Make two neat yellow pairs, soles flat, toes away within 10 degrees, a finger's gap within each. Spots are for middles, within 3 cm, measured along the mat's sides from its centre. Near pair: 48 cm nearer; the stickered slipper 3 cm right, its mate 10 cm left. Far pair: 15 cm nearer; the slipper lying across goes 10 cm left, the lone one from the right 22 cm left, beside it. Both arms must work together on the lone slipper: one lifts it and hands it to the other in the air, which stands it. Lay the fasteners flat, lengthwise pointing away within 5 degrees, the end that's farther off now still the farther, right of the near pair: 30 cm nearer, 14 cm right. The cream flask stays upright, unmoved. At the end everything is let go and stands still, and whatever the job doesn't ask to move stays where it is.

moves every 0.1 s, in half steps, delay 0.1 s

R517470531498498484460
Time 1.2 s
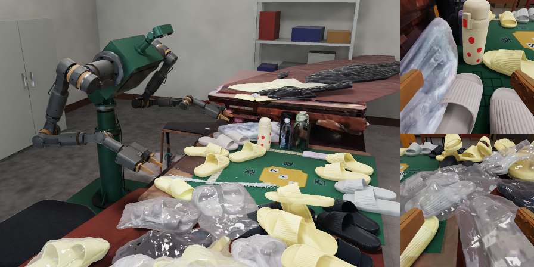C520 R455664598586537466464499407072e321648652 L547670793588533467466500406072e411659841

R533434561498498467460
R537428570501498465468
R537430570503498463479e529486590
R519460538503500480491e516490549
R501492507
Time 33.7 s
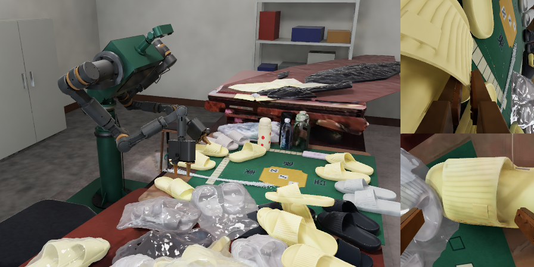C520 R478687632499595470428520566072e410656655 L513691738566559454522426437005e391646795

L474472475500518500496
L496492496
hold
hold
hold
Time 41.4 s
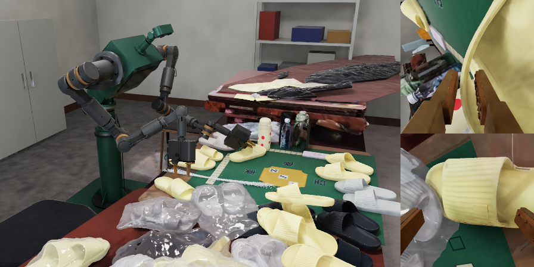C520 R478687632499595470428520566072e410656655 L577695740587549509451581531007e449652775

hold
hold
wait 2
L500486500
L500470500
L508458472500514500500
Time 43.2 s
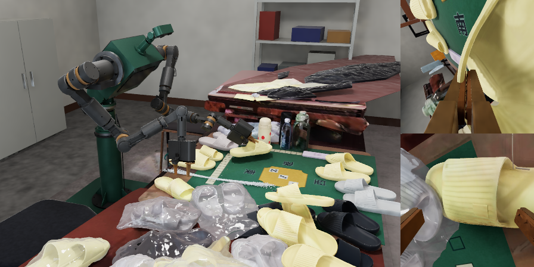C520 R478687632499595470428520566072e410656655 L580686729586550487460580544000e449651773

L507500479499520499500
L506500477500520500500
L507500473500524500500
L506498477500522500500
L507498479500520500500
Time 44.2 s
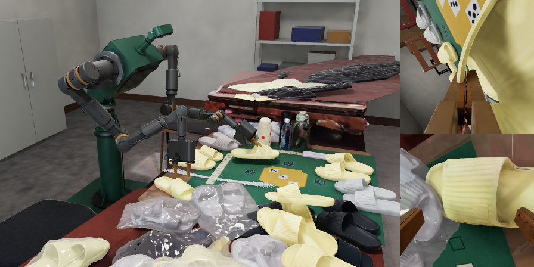C520 R478687632499595470428520566072e410656655 L582687715572550452481581555000e465658792

L507506479501522499500
L506510477500522497500
L506510480500520500500
L504512482501522501500
L507512482501522499500
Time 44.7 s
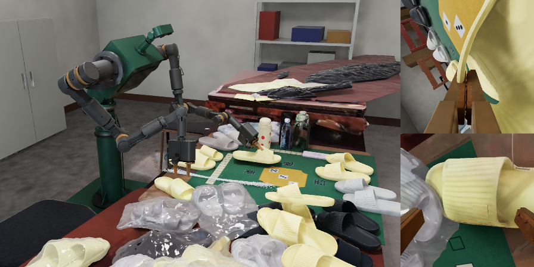C520 R478687632499595470428520566072e410656655 L583689708561550438493581558000e479657802

L507510479500522497500
L506520489501512499500
L503526500
L500522500
L500512500500500500522
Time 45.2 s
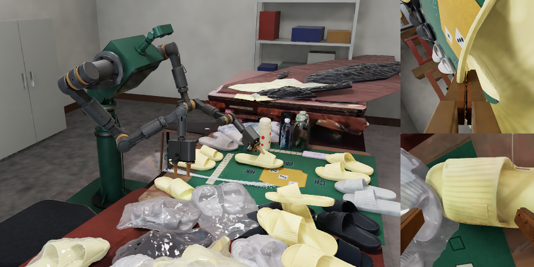C520 R478687632499595470428520566072e410656655 L584694705553549431501581559000e489653808

L500504500500500500522
L500500500500500500515
hold
hold
hold
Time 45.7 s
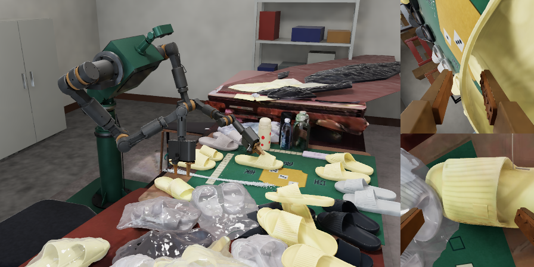C520 R478687632499595470428520566072e410656655 L584695704553549431502581559022e489654809

hold
L478474531
L455450560
L462434547e468522550
L476430530e485510527
L456430502489508509500
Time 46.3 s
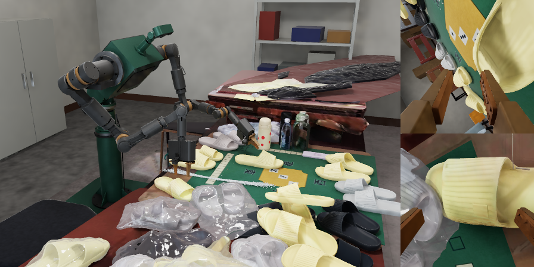C520 R478687632499595470428520566072e410656655 L577683713553549431502581559022e484657818

L429430478479516516500
L423434475477518517500
L425430474476518516500
L457462486487510510500
L493492499
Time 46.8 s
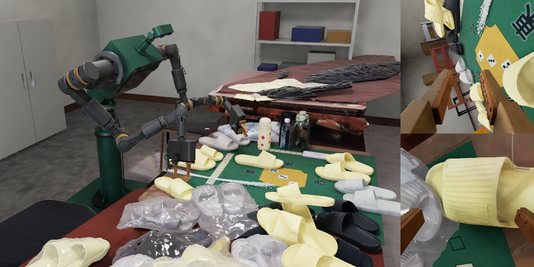C520 R478687632499595470428520566072e410656655 L560665708537541417497590543022e486657826

hold
hold
hold
L487502493497502500500e493504499
L455512472492508506500e479512496
L411522448483514514500e462520490
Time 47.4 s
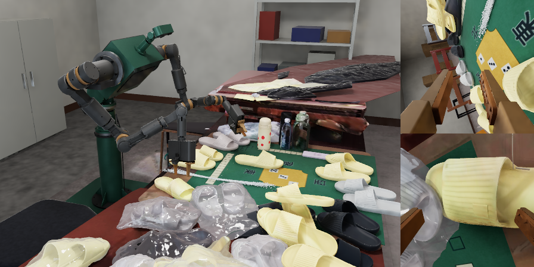C520 R478687632499595470428520566072e410656655 L557665707535540415496591541022e484657826

L371524429473518519500e443526489
L341520419468518524500e428530488
L323510420461516531500e412532484
L314496426455510537500e398530484
L323486437455502543500e388526482
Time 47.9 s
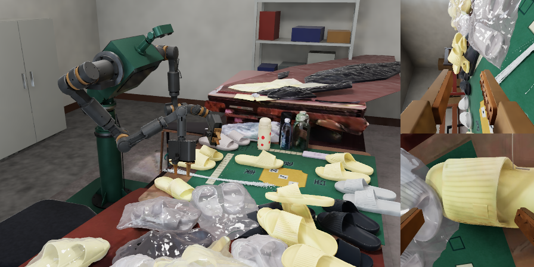C520 R478687632499595470428520566072e410656655 L518668687515516402480597513022e466664823

L334478449456496547500e381518481
L357476463462486550500e380510482
L377480474469480554500e380502482
L395488484478478554500e384494484
L414500491486476551500e392486484
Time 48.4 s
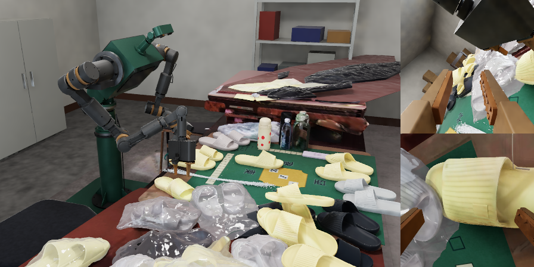C520 R478687632499595470428520566072e410656655 L480662675527488404441576474022e436667818

L425510496493476550500e401482484
L434516499499478544500e414478485
L445518499502484535500e432480489
L458516500502490527500e452484492
L475508500502494516500e473490496
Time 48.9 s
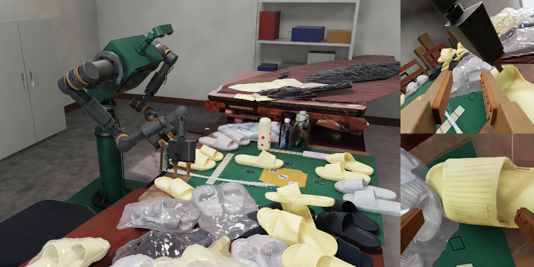C520 R478687632499595470428520566072e410656655 L463665674548499412423547457022e414663814

L492502500e490496499
hold
hold
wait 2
R500512497499500501500
R499524493497500503500
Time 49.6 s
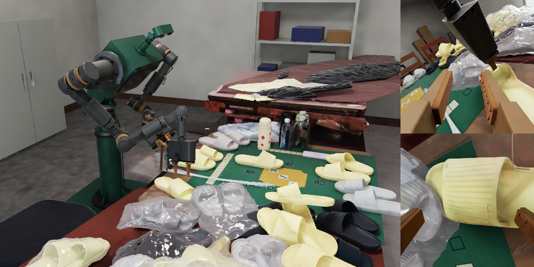C520 R478688632499595470428520566072e410656655 L461665674550502413422544456022e411662813

R499526490497502503500
R500526492497502503500
R500526492496500504500
R499526490
R499526490497502503500e494502509
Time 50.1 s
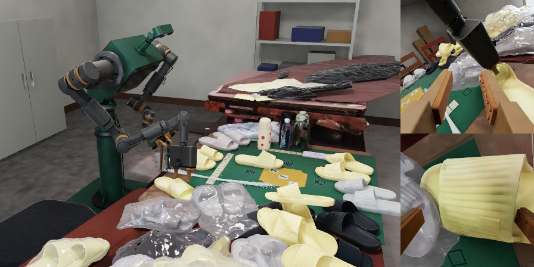C520 R479694629497594467428521566072e409656654 L461665674550502413422544456022e411662813

R497526492496502504500e497500511
R501524493
R504520487
R501522487
R499524490
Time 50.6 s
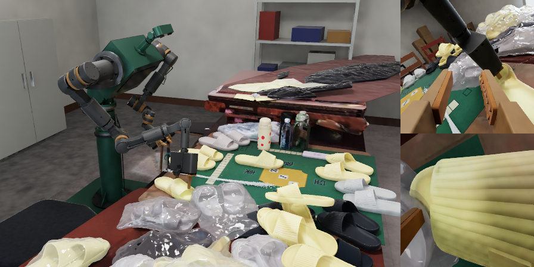C520 R479700626495594465428521566072e408657654 L461665674550502413422544456022e411662813

R499512496500500500495
R499502499500500500495
R500500500500500500492
R500500500500500500492
R500500500500500500492
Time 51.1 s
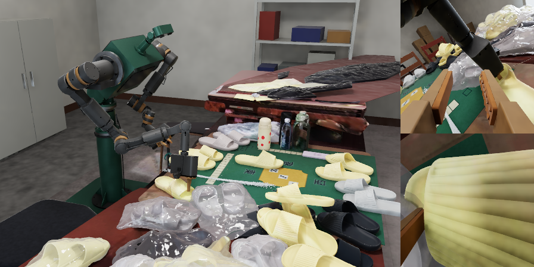C520 R479703625495594465428521566063e408657653 L461665674550502413422544456022e411662813

R500500500500500500492
R500500500500500500492
R500500500500500500495
R500500500500500500495
R492498509500500500506
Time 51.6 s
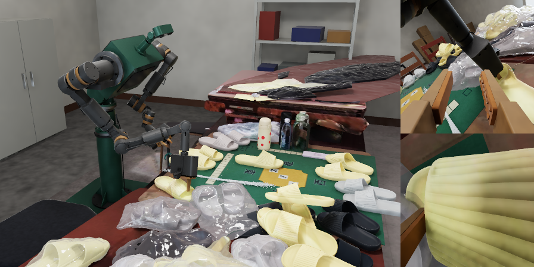C520 R479703625495594465428521566060e408657653 L461665674550502413422544456022e411662813

R483498517
R483498517
R483494517
R483490517
R485490516
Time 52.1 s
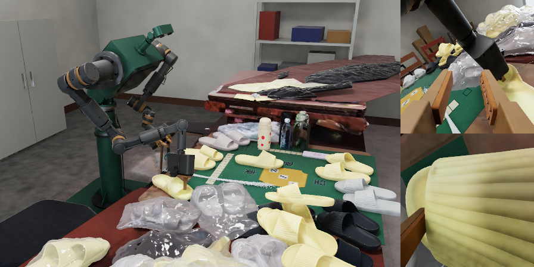C520 R475702629495594466429521567060e405658656 L461665674550502413422544456022e411662813

R499472530501504493500e493494533
R512452542504508484500e500488545
R516448549506508483500
R517448548506508486500
R511470528503504491500
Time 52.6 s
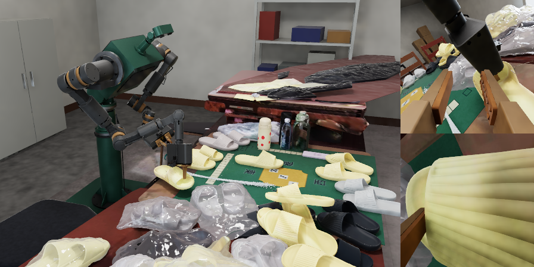C520 R476692638502595468434525571060e403656664 L461665674550502413422544456022e411662813

R504492507
hold
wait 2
R507484504500504492500e497500503
R523446517503514469500e487500513
R534406531507522448500e479500521
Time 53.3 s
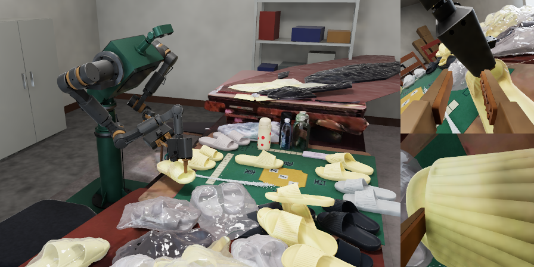C520 R478686641509594468440531574060e403655667 L461665674550502413422544456022e411662813

R531384537512528439500e475498526
R521390532517526446500e479496524
R509426523513516465500e486496517
R503470508506506486500e493500507
R500496503
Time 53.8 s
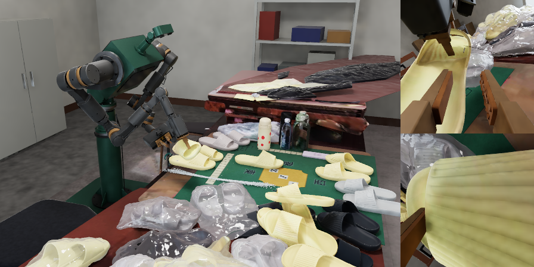C520 R484662649543586472473542587060e398655672 L461665674550502413422544456022e411662813

hold
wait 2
R496500507 L504500490
R492500514 L507500482
R489500517 L508500480e469484472
R490500516 L508500483e456476471
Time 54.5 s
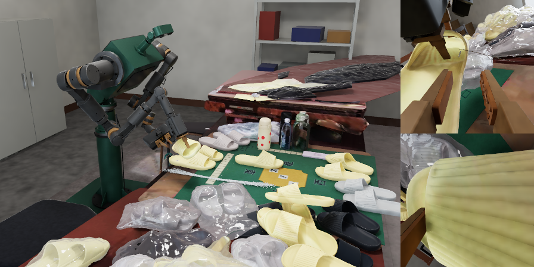C520 R483661651543586472473542587060e397654673 L461665672549502413422544456022e411661811

R492500514e485492527 L508500486
R493500513e486490528 L507500487
R493502513 L506500486e474484478
R496500510 L506498489e466478475
R497498509 L506500494
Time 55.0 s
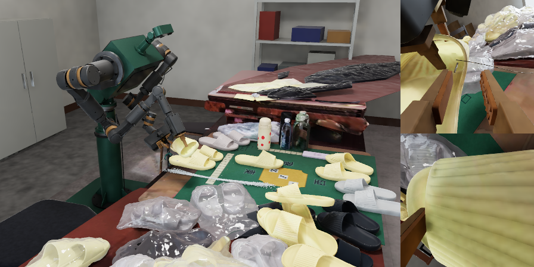C520 R481661654543586472473542587060e394653678 L463665668549502413422544456022e404657804

R496498507 L503502494
R496500507 L503500491
R497500506e489494517 L506500491e477482480
R497500506e490492518 L504498493e473480479
R496502507 L506500494
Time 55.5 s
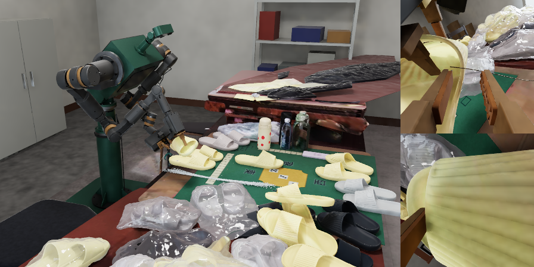C520 R481661656544585472474542587060e392652680 L464665666550502413422544456022e401655801

R497500506 L503502494
R497500506 L503500494
R497500506 L503498494e486486486
R497500503 L503498494e483486486
R497500503 L504502496
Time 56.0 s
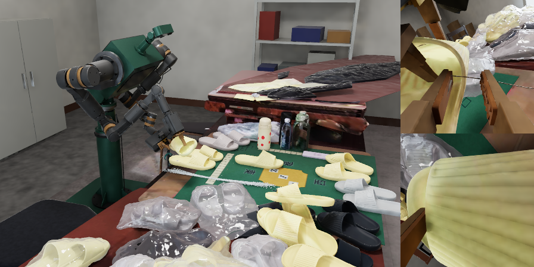C520 R480661657543586472473542587060e391652681 L465665664550502413422544456022e399653798

R499500504 L504502496
R497500506e493494513 L501500496
Re494494511 L500500497500502500478
L501500499500502500478
L503500500501500501487
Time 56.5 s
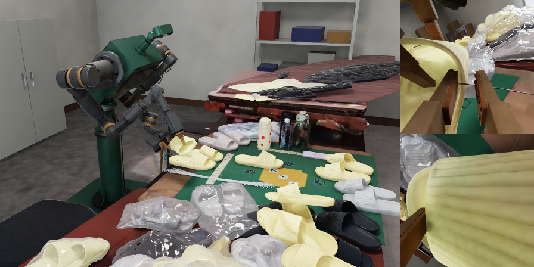C520 R479661658543586472473542587060e390651683 L465665663549502413421544457009e399652796

hold
L501504504e520518514
Le528526520
hold
R500496500 L501498501
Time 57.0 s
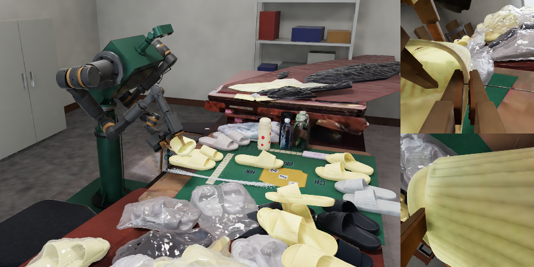C520 R478662658543586472473542587060e390651683 L465665663549502413421543457003e398651796

R500492500 L501494501
R500494500 L501496501e480484489
Le477480486
L504504504e487490493
Le493494496
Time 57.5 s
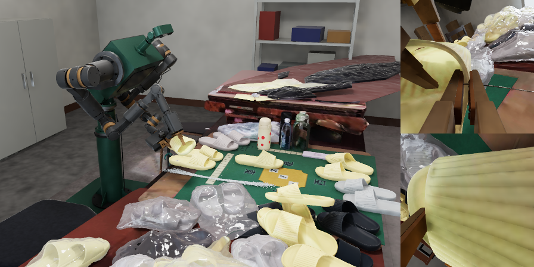C520 R478661658543586472473542587060e390651683 L465664663549502413421543457003e396650795

Le493494496
R500500500500500500514 Le493492493
R500500500500498500513 Le489490492
R500500500500498500506 Le487488490
Le487488490
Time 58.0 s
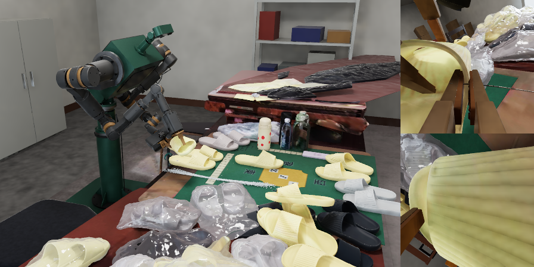C520 R478661658543586472473541587072e390651684 L465664663549503413421543457003e397650795

Le486486489
Le486486489
R482460513 Le486486489
R461422526 Le486486489
R449422500 Le486486489
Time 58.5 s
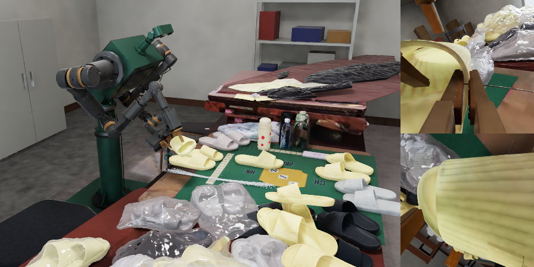C520 R475655660543586472473541587072e391650685 L465664663549503413421543457003e397650795

R439434471 Le486486489
R465464479 Le486486489
R494490497 Le486486489
Le486486489
Le486486489
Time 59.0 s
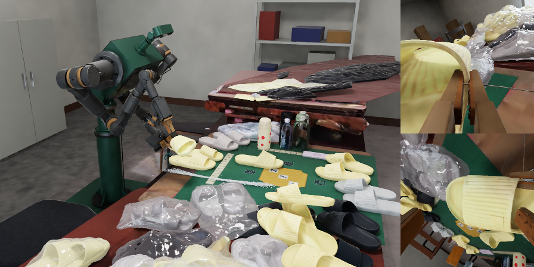C520 R466644657543586472473541587072e394647688 L465664663549503413421543457003e397650795

L503502500e486486489
L508504500e489486486
L517508503500498500498e491488486
L527512504500496500498e490486482
L535516507501494501498e500494483
L544518510501494501498e513502490
L552520512501494501498e518506490
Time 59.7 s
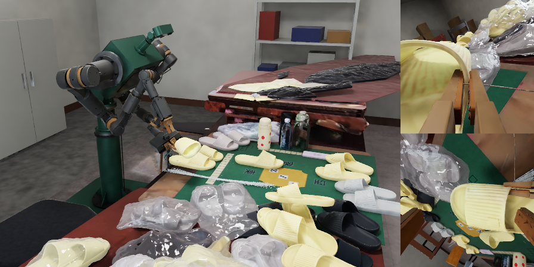C520 R466644657543586472473541587072e394647688 L472668665551504414422543455003e398650792

L559522514501494501498e523506489
L565522514501494501498e520504483
L572522518500492503498e525506483
L578522521500490503498e528506486
L582522525501490504498e530506484
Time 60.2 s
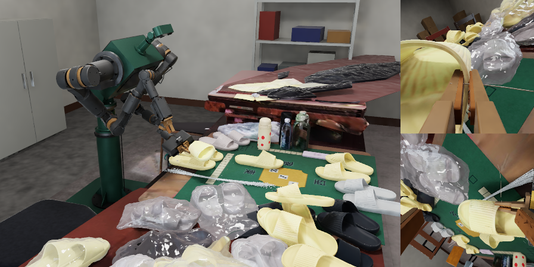C520 R466644657543586472473541587072e394647688 L489674669557505418424542450003e404651789

L588520528500490506498e531506483
L591518531500488506498e534506483
L594514533500488506498e540512488
L592510535499488504498e540508486
L595510538499486504498e538502481
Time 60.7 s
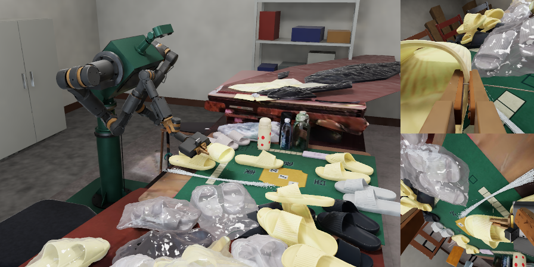C520 R466644657543586472473541587072e394647688 L513679677565508424428538442003e412652784

L596508542499486507498e538500479
L595502543497486509498e537498477
L592500543497486506498e538498479
L591498545494486509498e539496480
L589496549494484509498e537494477
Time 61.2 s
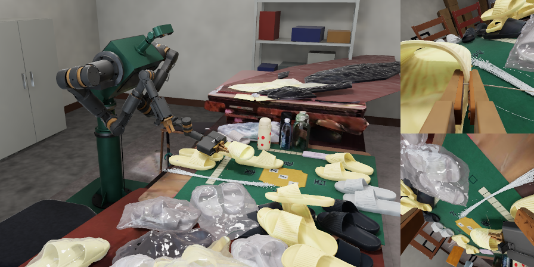C520 R466644657543586472473541587072e394647688 L539681689574511434434531432003e422652778

L585494550494484509498e537492477
L581492549493484510498e535492479
L578488549492484509498e535490479
L571488548493486507498e534490480
L568486548492484509498e531488480
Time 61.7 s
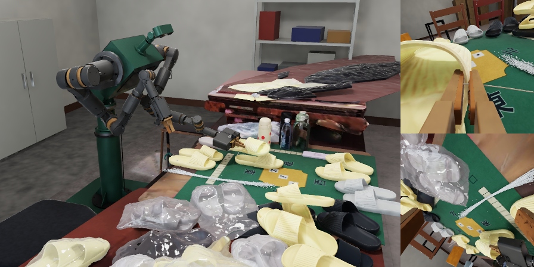C520 R466644657543586472473541587072e394647688 L560679702582514444442520421003e432649772

L564484546490484510498e530486479
L555486544490486510498e528486480
L551486542492486509498e527486481
L548486539492486509498e525486483
L543484537490486507498e524486484
